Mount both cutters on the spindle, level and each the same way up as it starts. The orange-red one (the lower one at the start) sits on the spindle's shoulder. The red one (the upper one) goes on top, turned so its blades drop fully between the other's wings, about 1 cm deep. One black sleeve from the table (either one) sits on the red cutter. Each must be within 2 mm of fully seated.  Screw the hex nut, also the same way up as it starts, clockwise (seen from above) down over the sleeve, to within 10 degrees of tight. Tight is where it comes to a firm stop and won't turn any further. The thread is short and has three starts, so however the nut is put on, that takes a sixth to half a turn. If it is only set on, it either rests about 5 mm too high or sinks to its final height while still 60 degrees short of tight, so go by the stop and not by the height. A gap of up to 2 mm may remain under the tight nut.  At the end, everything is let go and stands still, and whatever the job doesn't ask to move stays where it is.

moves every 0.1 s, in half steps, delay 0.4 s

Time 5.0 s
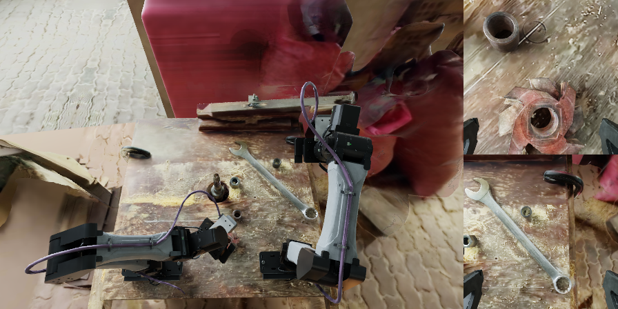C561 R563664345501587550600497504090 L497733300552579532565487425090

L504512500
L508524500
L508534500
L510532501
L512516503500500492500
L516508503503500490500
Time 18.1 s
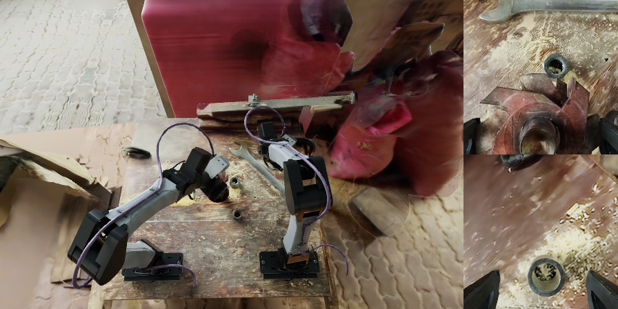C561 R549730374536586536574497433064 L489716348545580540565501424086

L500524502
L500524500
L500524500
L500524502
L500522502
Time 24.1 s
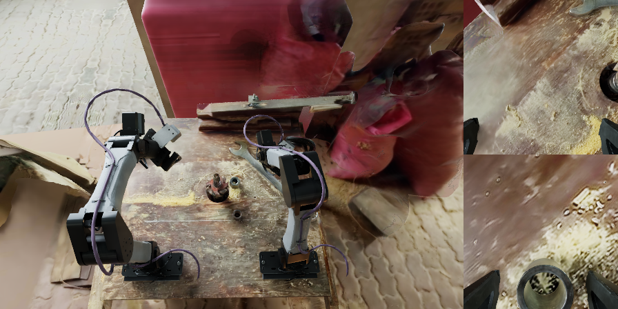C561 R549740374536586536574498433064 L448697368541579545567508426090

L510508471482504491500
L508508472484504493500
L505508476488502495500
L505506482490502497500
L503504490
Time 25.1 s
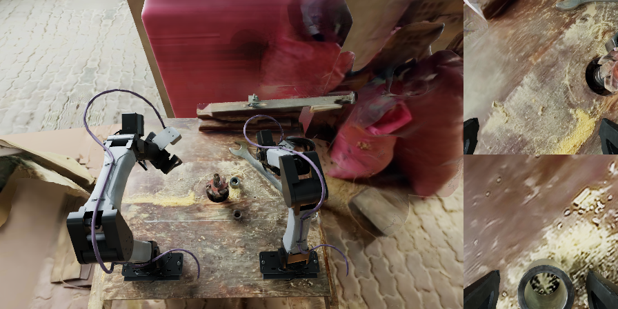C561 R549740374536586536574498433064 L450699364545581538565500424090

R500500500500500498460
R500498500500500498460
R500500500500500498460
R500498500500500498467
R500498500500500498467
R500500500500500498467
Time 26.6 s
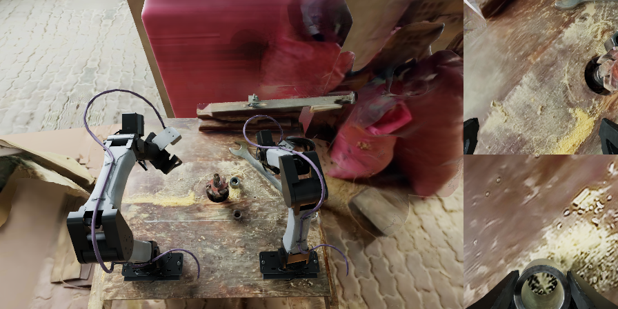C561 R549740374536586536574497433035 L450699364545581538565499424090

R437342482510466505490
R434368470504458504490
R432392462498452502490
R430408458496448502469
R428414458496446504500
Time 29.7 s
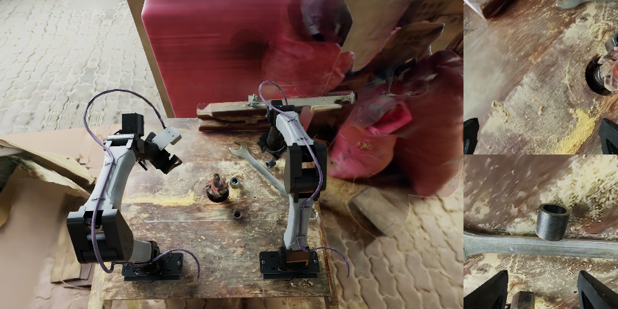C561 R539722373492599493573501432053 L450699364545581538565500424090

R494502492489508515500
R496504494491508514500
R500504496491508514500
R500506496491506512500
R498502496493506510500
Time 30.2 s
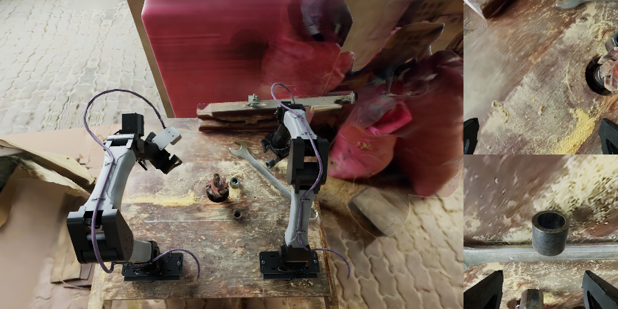C561 R541726374480597485566502425059 L450699364545581538565500424090

R496496494493504510500
R496492496495504510500
R496492496495504510500
R496492496496504508500
R496492494496504508500
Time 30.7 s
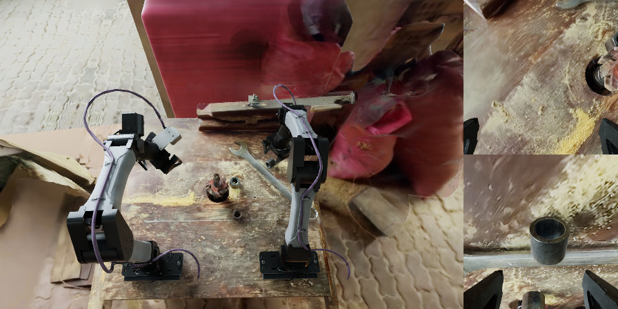C561 R541728374477596483564502424059 L450699364545581538565500424090

R496494494496502506500
R496496492496502506500
R498498494
hold
hold
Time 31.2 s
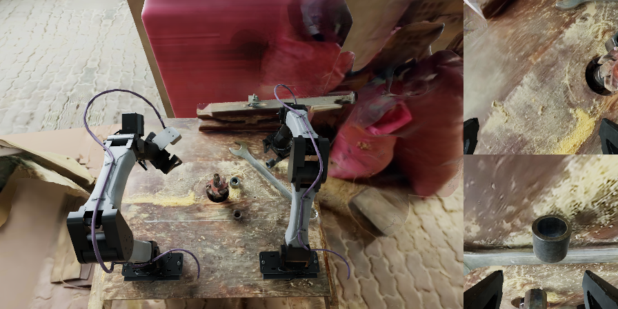C561 R541728374475595483563503423059 L450699364545581538565500424090

hold
hold
R506516502498500498500
R510532505496502498500
R512542505
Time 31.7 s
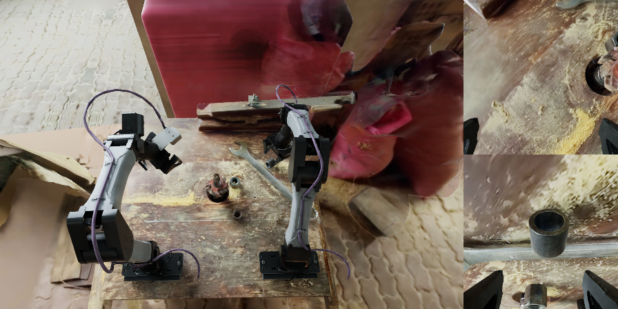C561 R541727373473594482563503422059 L450699364545581538565500424090

R512542507498502496500
R511534511
R510528509502502496500
R508526506
R508528502
R506528502
R506528500
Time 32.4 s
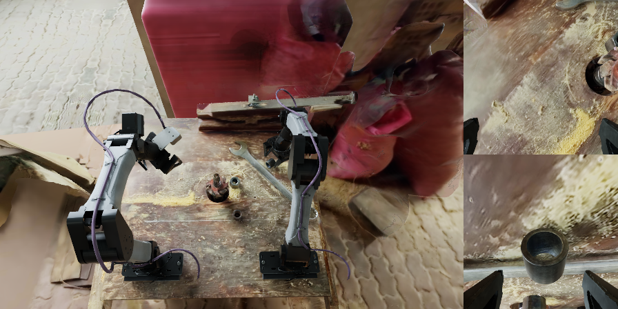C561 R542733373472594479562500421059 L450699364545581538565500424090

R506528500
R506522500
R506516500
R506512502
R506512500
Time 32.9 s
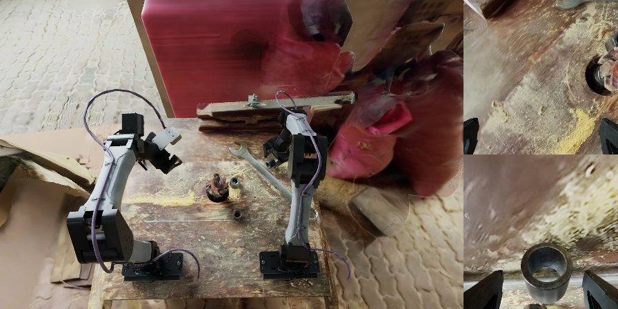C561 R542737374472594479562501421059 L450699364545581538565500424090

R506512500
R506512500
R506510498
R504506498
R502502500
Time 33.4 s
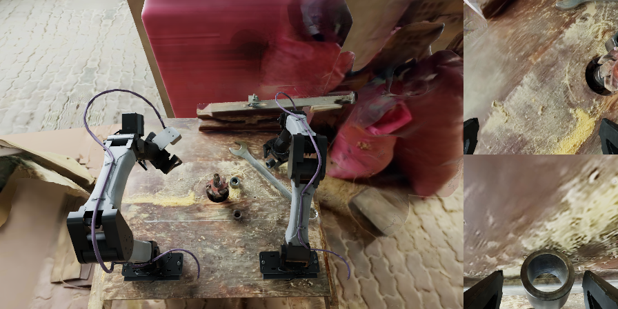C561 R542738374472594479561501421059 L450699364545581538565500424090

hold
hold
hold
R500498500500502498460
R500498500500500500460
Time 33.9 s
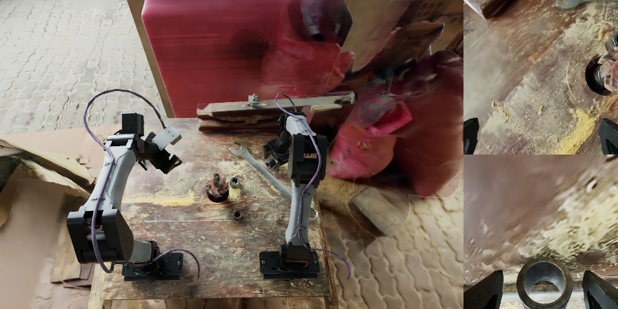C561 R543739374473594479562500421059 L450699364545581538565500424090

R500498500500500500460
R498498500500500500466
R498498500500500500466
R498498500500500500466
hold
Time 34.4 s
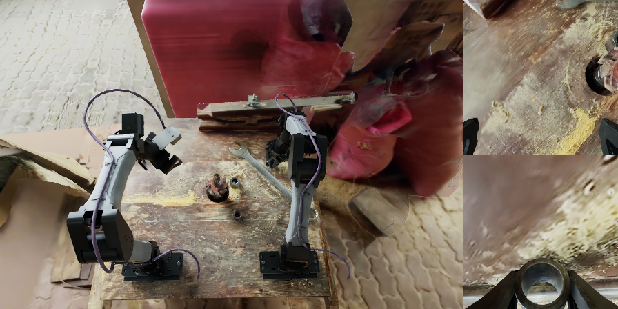C561 R543739374474594480561500421035 L450699364545581538565500424090

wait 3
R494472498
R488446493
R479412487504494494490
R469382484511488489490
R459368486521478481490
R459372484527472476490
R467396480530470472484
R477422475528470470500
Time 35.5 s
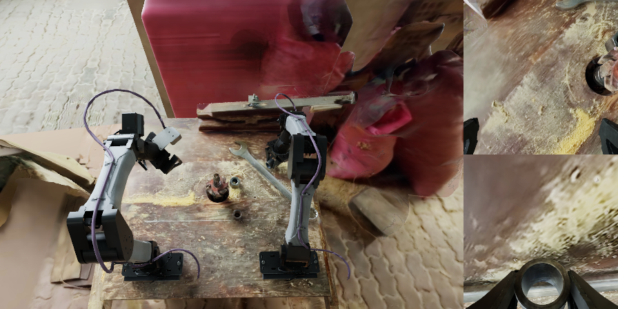C561 R542737372476594477561497421035 L450699364545581538565500424090

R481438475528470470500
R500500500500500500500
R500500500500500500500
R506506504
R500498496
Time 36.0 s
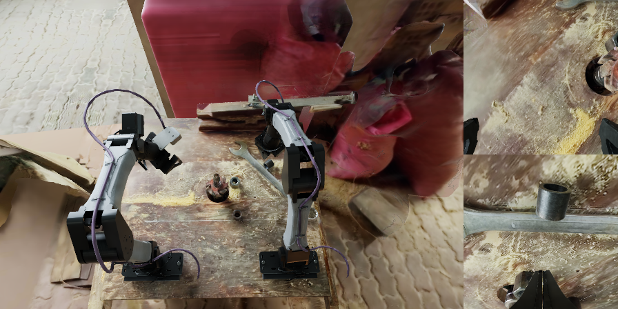C561 R533718368492599489575499433000 L450699364545581538565500424090

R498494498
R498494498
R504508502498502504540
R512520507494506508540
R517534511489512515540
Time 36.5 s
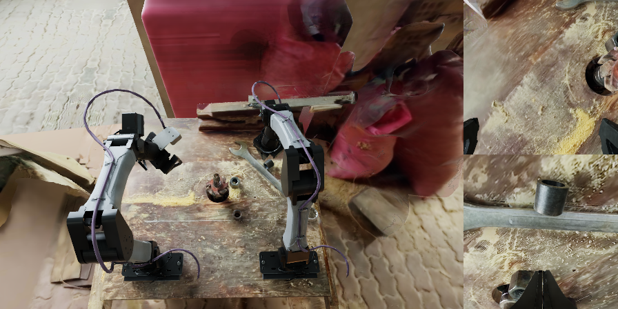C561 R533717367494599490575498434000 L450699364545581538565500424090

R523544515485516521524
R517530515489514517516
R511522515493512518505
R503514514495508518500
R503516514493508518500
R507518512493508516500
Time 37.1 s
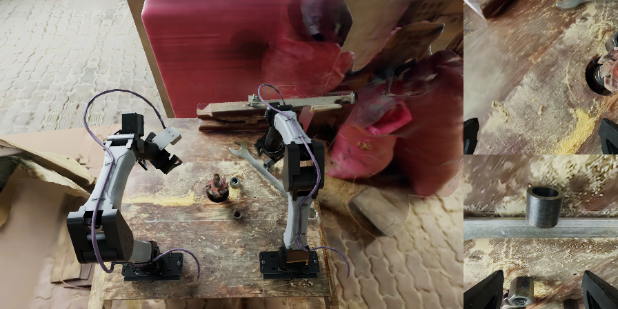C561 R536723368488598484571497430060 L450699364545581538565500424090

R504512504495504512500
R502510502497502510500
R500510504498500508500
R502516504498500508500
R504520504498500506500
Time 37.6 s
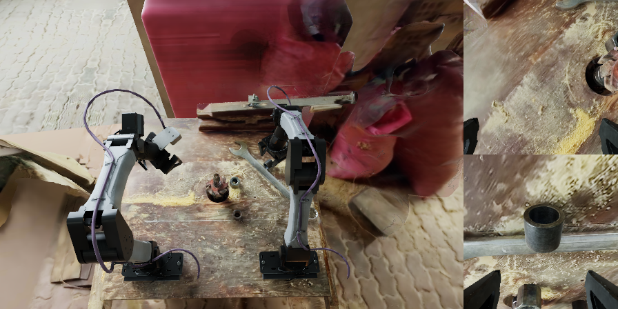C561 R538727370479596481566499425063 L450699364545581538565500424090

R504514506
R502508508
R502506508
R502506508
R502506508
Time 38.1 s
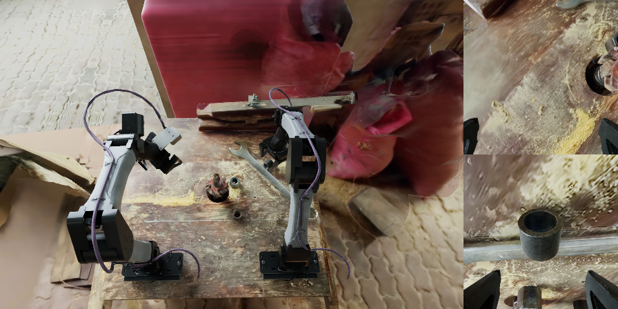C561 R538729370477595479564498424063 L450699364545581538565500424090

R502506508
R502504508
R500500506
R500498506
R498498504
hold
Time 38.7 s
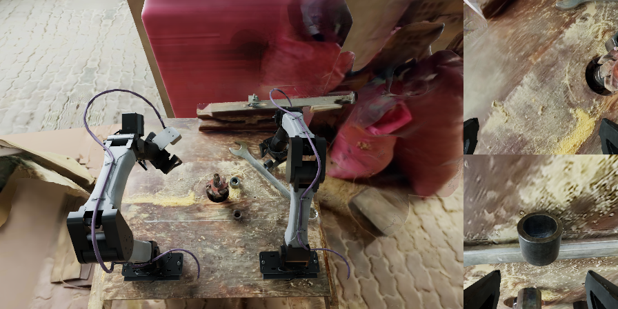C561 R539730370476595478565499424063 L450699364545581538565500424090

hold
hold
hold
R506512502498502500500
R512522507498504502500
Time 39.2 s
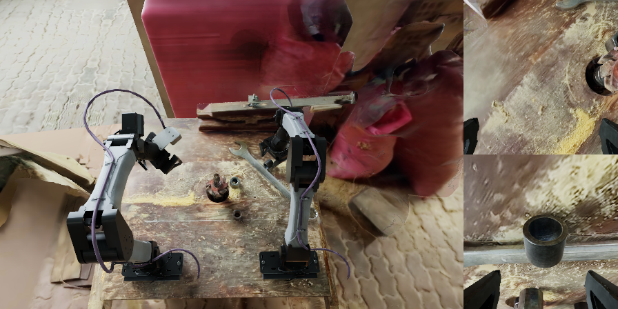C561 R539730371475595479565501424063 L450699364545581538565500424090

R514530509498506502500
R512532507500506502500
R506526506
R502522504500504500500
R500524496
R502526492
R502526492
R503526490
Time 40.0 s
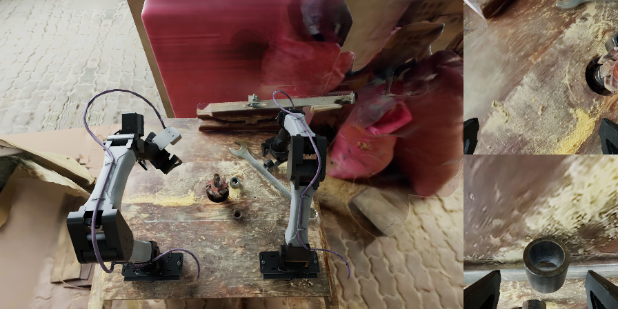C561 R540735373474595481563501422063 L450699364545581538565500424090

R503520490
R501516488
R501512488
R501510488
R501510488
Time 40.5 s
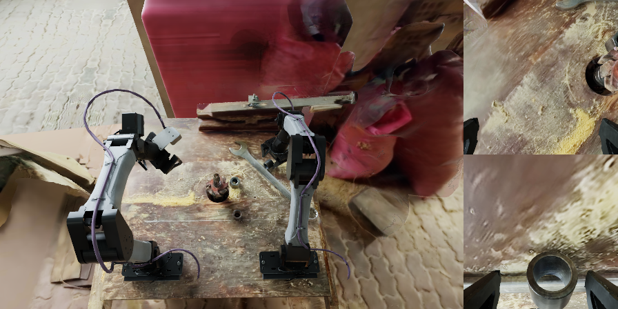C561 R540738374474595481563502422063 L450699364545581538565500424090

R501508486
R501508488
R502504494
hold
hold
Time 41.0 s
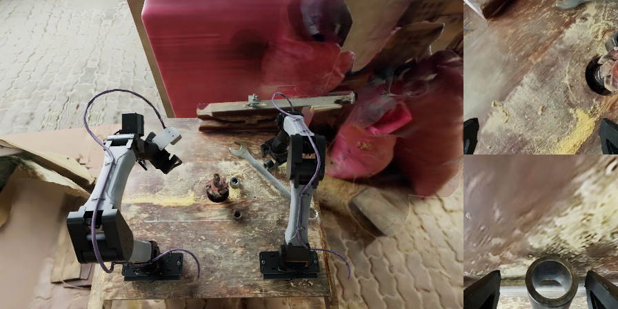C561 R541739374474595481563502422063 L450699364545581538565500424090

hold
hold
hold
R498498500500500500460
R500498502500500500460
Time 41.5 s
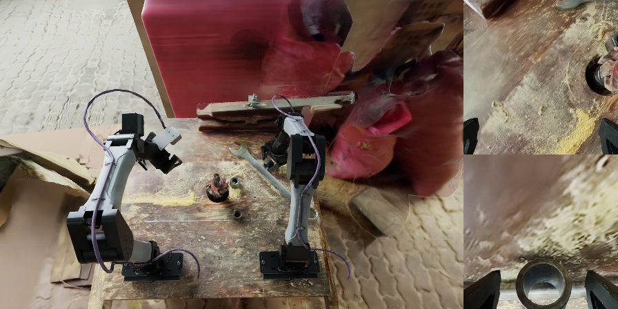C561 R541739372474594479562500422063 L450699364545581538565500424090

R500498500500500500460
R500498502500500500466
R500498502500500500466
R500498502500500500466
hold
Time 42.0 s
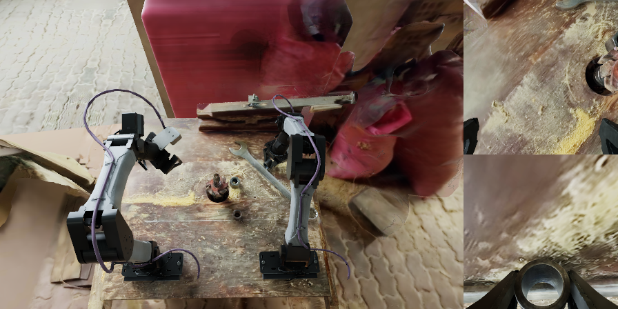C561 R541740372474594479562500421035 L450699364545581538565500424090

hold
hold
hold
R500492498
R500484498
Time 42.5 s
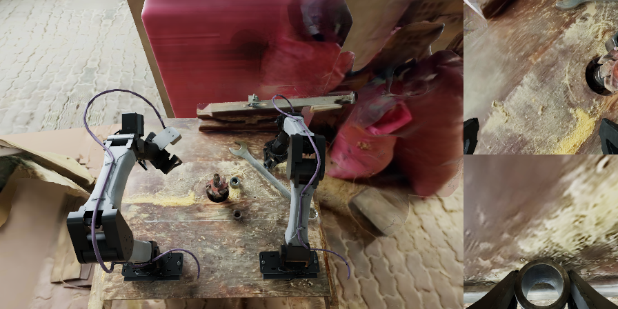C561 R541740373474594479562500421035 L450699364545581538565500424090

R500470498
R500456498
R490436493
R483418487
R469400478506492494490
R457380473515486489490
R449382473523478481490
R454396467526472473490
R466422464526470469490
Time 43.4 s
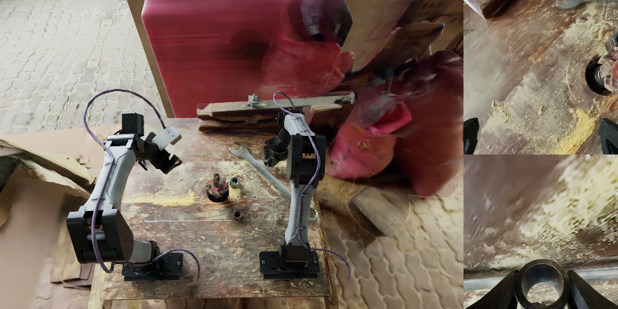C561 R541735372474594477561498421035 L450699364545581538565500424090

R476440469528470468490
R481446475532470468490
R481446487538470468490
R480444495544468470490
R480444499548466473490
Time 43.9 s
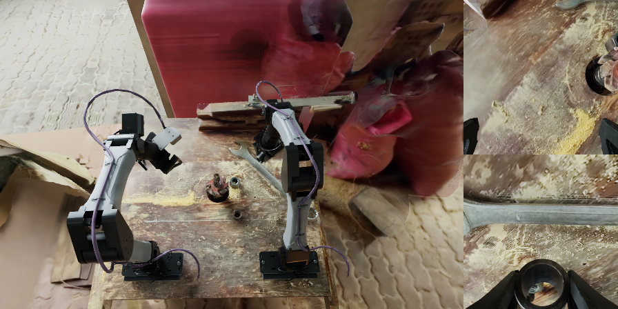C561 R530718368487598486573500432035 L450699364545581538565500424090

R480446501550466475490
R480446505552464475490
R477446509553464477490
R475446509555464479490
R475446511555464481490
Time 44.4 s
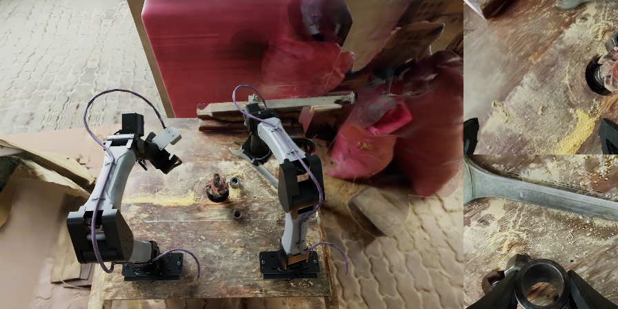C561 R524711361505600502585497447035 L450699364545581538565500424090

R473444512557466483490
R471442516561466486490
R469442514561466490490
R467440514563466492490
R463436516564466494490
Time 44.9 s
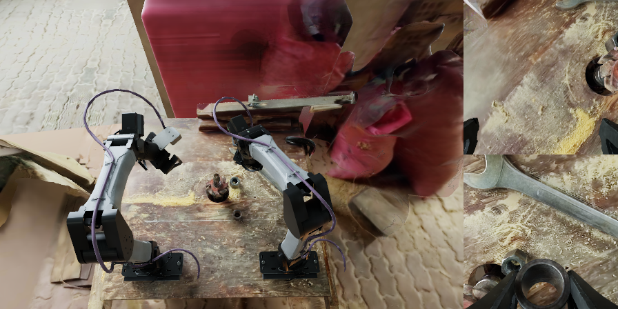C561 R519707356513596526594495467035 L450699364545581538565500424090

R459434518564468496490
R457432516566468500490
R453430515566468504490
R451428513566468506490
R445422511568470510490
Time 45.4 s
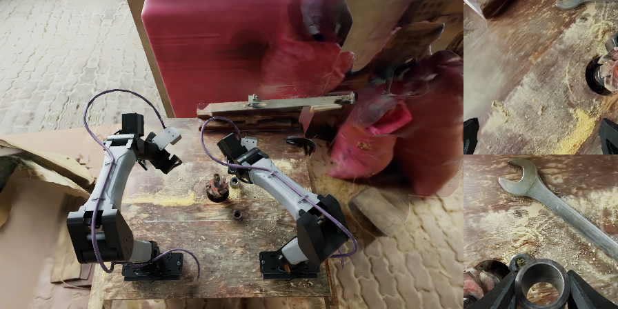C561 R514703352510585551599495489035 L450699364545581538565500424090

R441420509567470512490
R438420502567472516490
R434418500565472520490
R432424498561476522490
R438430498553482523490
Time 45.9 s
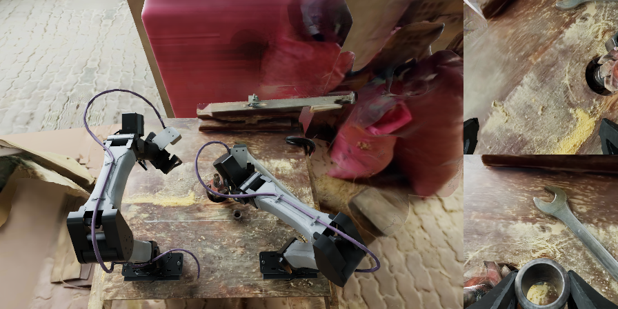C561 R506701349496569572599493512035 L450699364545581538565500424090

R446434499547488525490
R458436502541494524490
R470446504533500522490
R480458507527502520490
R486468507521504515490
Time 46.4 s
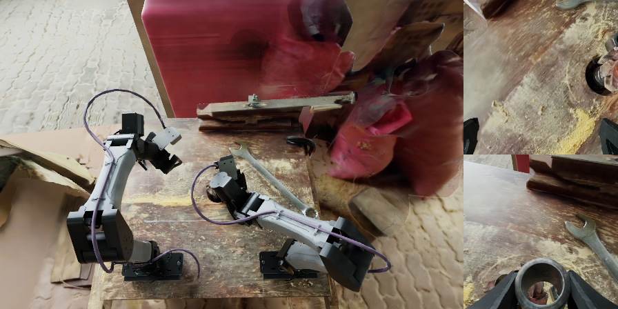C561 R496700345478551583595491530035 L450699364545581538565500424090

R490474505519504515490
R488474505517504515490
R490476503517504515490
R490472503517504515490
R492466506517504515490
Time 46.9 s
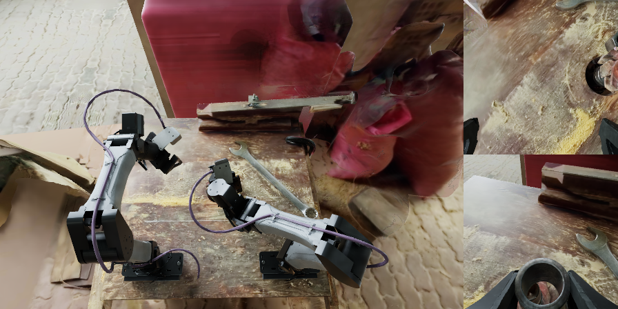C561 R491700345474543586594492533035 L450699364545581538565500424090

R494462506517504515490
R496460506515504517490
R496462506515504515490
R496462506515504515490
R496464506513502515490
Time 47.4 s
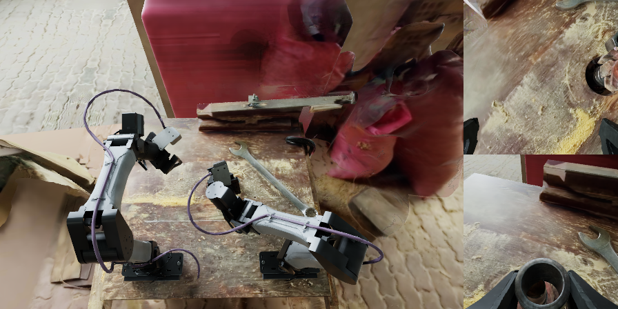C561 R490702344474543587594491533035 L450699364545581538565500424090

R494466506511502513490
R496470504509502511490
R496474504508500508490
R496484502504500506490
R498494500
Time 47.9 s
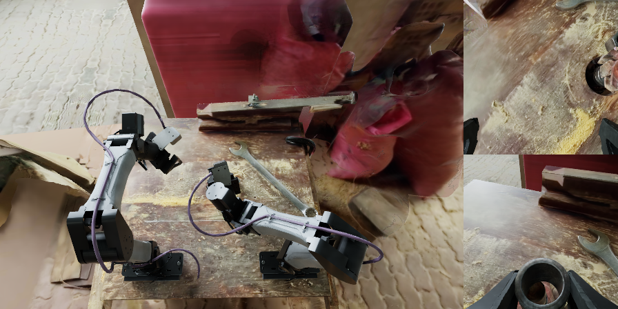C561 R490701345474539588595492531035 L450699364545581538565500424090

hold
hold
hold
hold
hold
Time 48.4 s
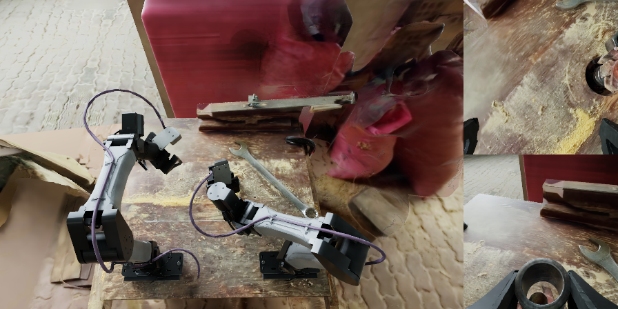C561 R490697345473535590595496530035 L450699364545581538565500424090

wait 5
R498502496
R494502494
R496502494
hold
R502502502
R502504502
R504508500
R504512500
R502518500
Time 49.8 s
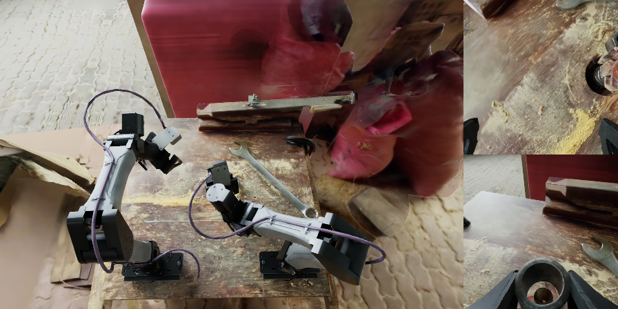C561 R489697344472535589595495532035 L450699364545581538565500424090

R502522500
R500518502
R498520502
R498520504
R498520504
R498520502
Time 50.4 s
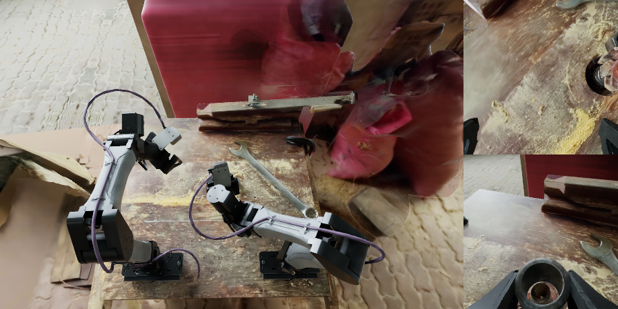C561 R489699344472536589595495531035 L450699364545581538565500424090

R498520502
R498516502
R498518504
R500518504
R500518504
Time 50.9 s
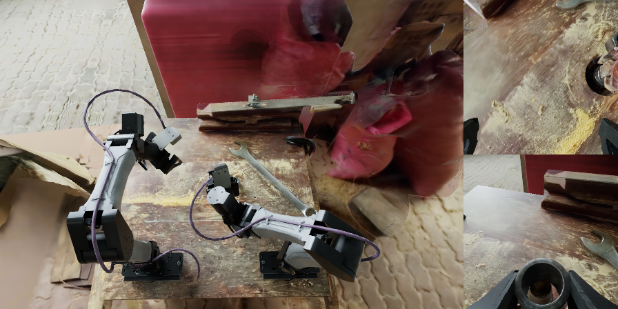C561 R489702344473536589595495531035 L450699364545581538565500424090

R500520502
R500526502
R502528502
R502534500
R504540498
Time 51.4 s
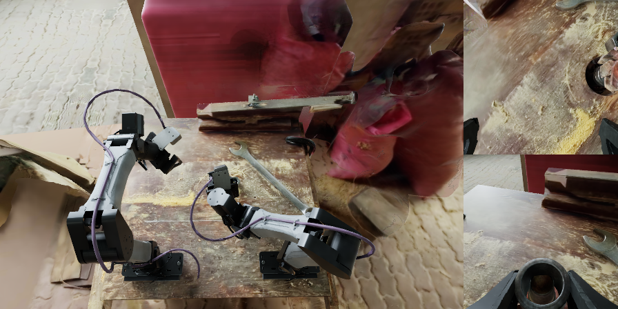C561 R489705344472535589595496531035 L450699364545581538565500424090

R504542496496498494490
R504540496496498496490
R502538496496496496490
R502538496496496494490
R502540496496496494490
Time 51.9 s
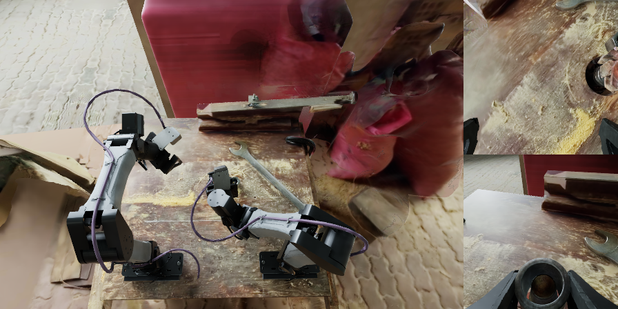C561 R489706345473533591595497530035 L450699364545581538565500424090

R502540496496496494490
R502538496496496494490
R502538496496496494490
R500538496496496494490
R502538496496496494490
